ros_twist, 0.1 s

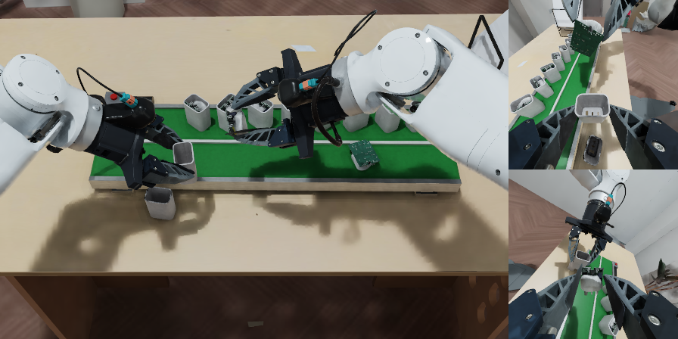R 538 58 212, 8 86 -51, 88 18 44, 34. L 520 145 133, 14 -71 -69, -98 -19 0, 42. Camera 3 -3 869, 57 4 -82, 4 -100 -2

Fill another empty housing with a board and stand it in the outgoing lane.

right_twist: {linear: {x: -0.017, y: 0.082, z: 0.027}, angular: {x: 0.32, y: 0.60, z: -0.17}}
right_gripper: {position: 0.000}
left_twist: {linear: {x: 0.017, y: -0.034, z: 0.014}, angular: {x: 0.01, y: 0.04, z: -0.63}}
left_gripper: {position: 0.000}
